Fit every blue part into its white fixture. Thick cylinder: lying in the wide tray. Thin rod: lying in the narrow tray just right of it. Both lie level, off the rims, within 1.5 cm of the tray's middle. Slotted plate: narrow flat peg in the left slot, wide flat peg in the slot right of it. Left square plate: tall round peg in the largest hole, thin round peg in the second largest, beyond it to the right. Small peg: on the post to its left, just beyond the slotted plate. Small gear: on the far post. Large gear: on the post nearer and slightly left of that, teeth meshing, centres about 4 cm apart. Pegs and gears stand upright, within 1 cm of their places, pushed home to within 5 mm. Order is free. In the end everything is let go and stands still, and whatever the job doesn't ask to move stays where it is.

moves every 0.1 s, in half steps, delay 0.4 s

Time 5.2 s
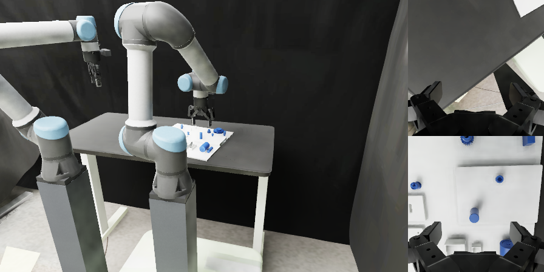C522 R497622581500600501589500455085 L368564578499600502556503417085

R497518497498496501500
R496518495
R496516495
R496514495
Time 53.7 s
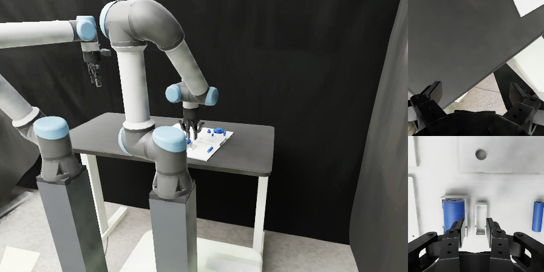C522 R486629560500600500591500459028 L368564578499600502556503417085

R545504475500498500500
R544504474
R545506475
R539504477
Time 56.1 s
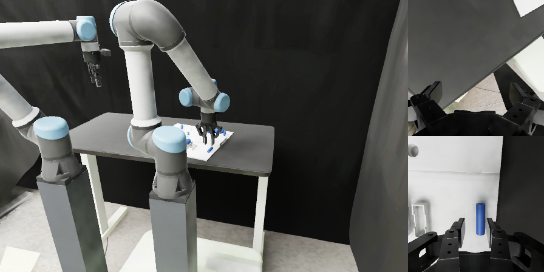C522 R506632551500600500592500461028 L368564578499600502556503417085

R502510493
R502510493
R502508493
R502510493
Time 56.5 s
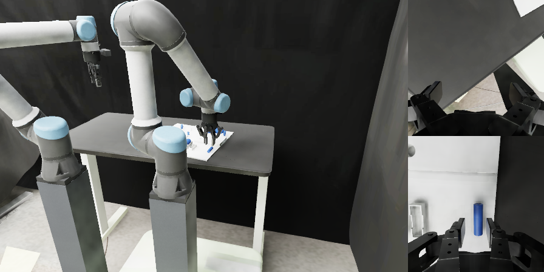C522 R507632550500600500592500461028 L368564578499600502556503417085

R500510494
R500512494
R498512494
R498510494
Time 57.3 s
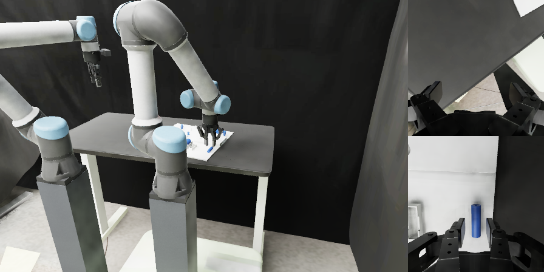C522 R508634550500600500592500461028 L368564578499600502556503417085

R499502496
hold
hold
hold
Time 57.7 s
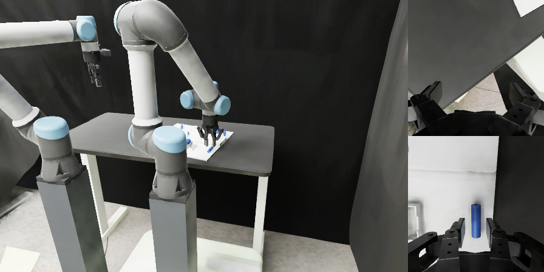C522 R507634550500600500592500461028 L368564578499600502556503417085

hold
R500502500
R500506500500498500500
R500508500
R500510500
R500510500
R500510500
R500510500
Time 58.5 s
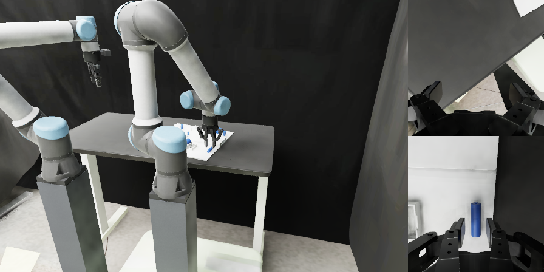C522 R507635549500600500592500461028 L368564578499600502556503417085

R500508500
R500508500
R500508500
R501508502
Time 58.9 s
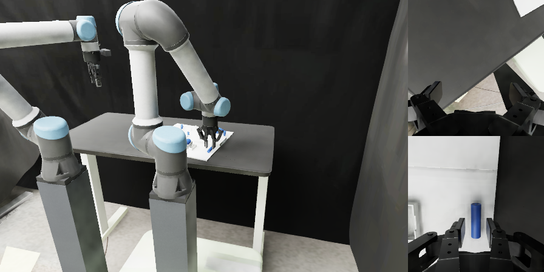C522 R507636549500600500592500462028 L368564578499600502556503417085

R501510502
R501510502
R500510500
R500508500
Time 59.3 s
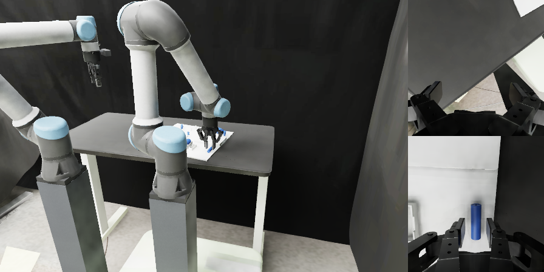C522 R507637549500600500592500462028 L368564578499600502556503417085

R500506500
hold
hold
hold
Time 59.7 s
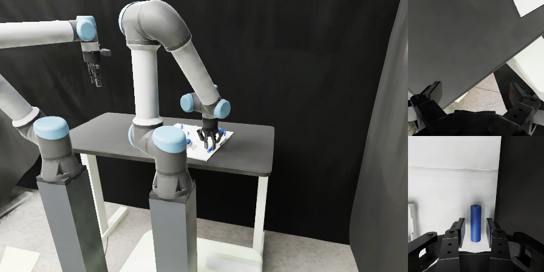C522 R507638549500600500592500462028 L368564578499600502556503417085

R500500500500500500472
R500500500500500500472
R500498500500500500472
hold
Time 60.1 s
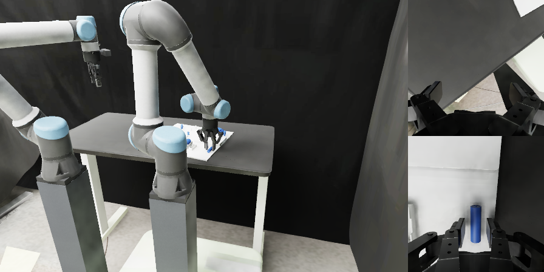C522 R507639549500600500592500462028 L368564578499600502556503417085

R500498500500500500487
R499494498500500500487
R500494500500500500487
R500494500
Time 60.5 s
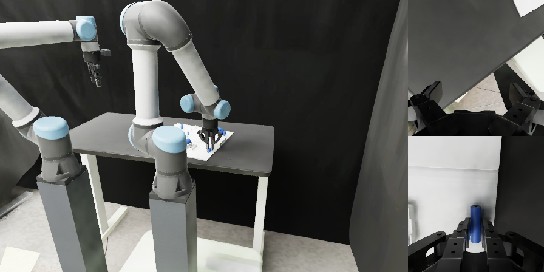C522 R507639549500600500592500462013 L368564578499600502556503417085

R500494500
R503496501
R503496501
R503496501
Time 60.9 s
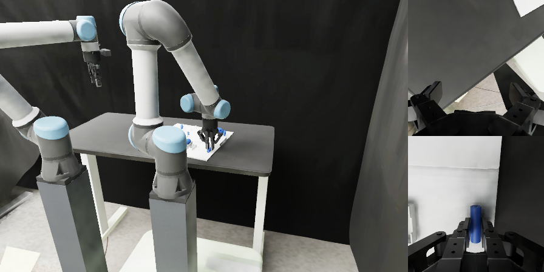C522 R507638549499600499592500462013 L368564578499600502556503417085

R503496501
R503496501
hold
hold
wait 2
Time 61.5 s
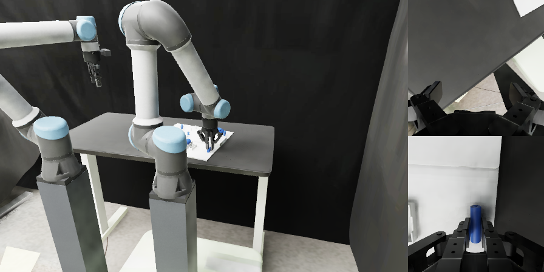C522 R507638549500600499592500462013 L368564578499600502556503417085

hold
R498494501
R498486501
R492480502
R489478506
R478476509
R470476512
R468480512
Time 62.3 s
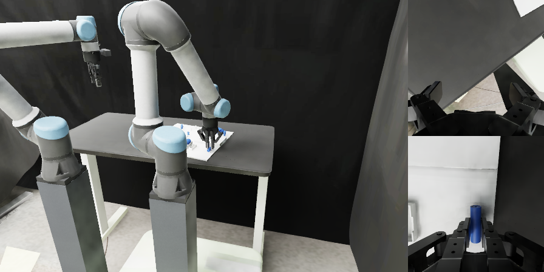C522 R507637549500600500592500462013 L368564578499600502556503417085

R464482513500502500490
R461484516
R457486518
R455486518
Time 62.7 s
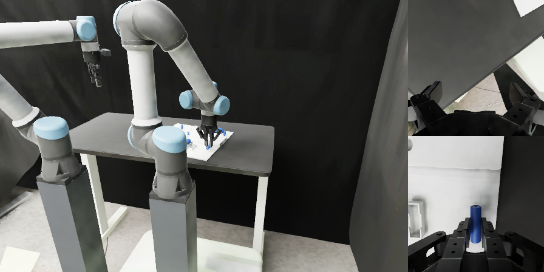C522 R505634550500600500592500462013 L368564578499600502556503417085

R462490514
R462492514500502500490
R461492515
R461494516
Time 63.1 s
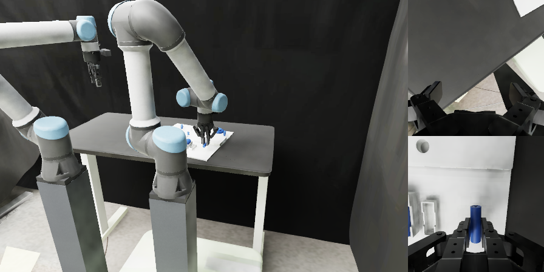C522 R501632552500600500592500461013 L368564578499600502556503417085

R459494517
R461494516
R468496512
R470498512500502500490
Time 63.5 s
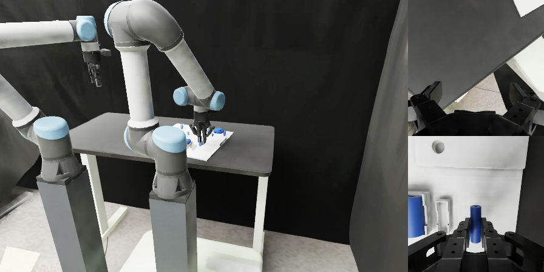C522 R496631554500600500592500460013 L368564578499600502556503417085

R472498511
R472500511
R474500510
R475502508
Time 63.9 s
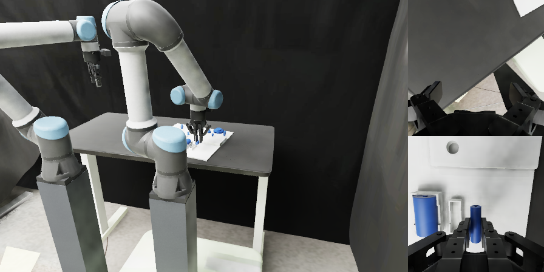C522 R492630555500600500592500460013 L368564578499600502556503417085

R477502507
R479504507
R481506506
R483508505
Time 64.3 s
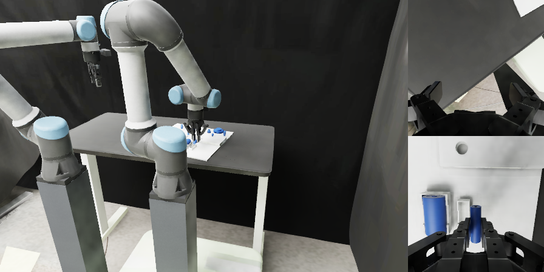C522 R489630557500600500591500459013 L368564578499600502556503417085

R485508505
R487508504
R490508503
R492510502
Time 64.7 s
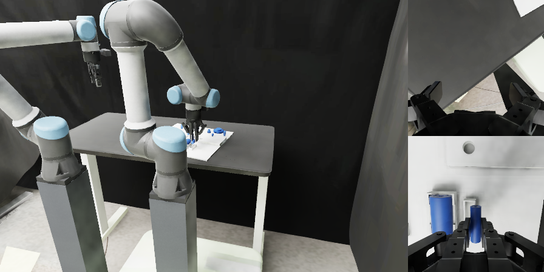C522 R487630557500600500591500459013 L368564578499600502556503417085

R494508502
R494510502
R494510500
R496512499
